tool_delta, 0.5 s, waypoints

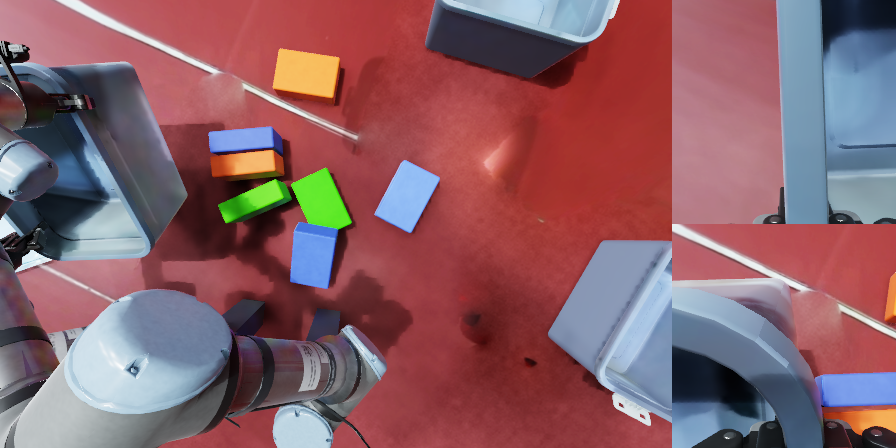R -571 632 234, -2 94 35, 100 0 4, 15. L -889 823 -38, -2 77 63, 100 -1 4, 17. Camera 1190, -6 100 -4, 100 6 0

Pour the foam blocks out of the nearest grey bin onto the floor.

R478496531499488503485 L485485490499488503483
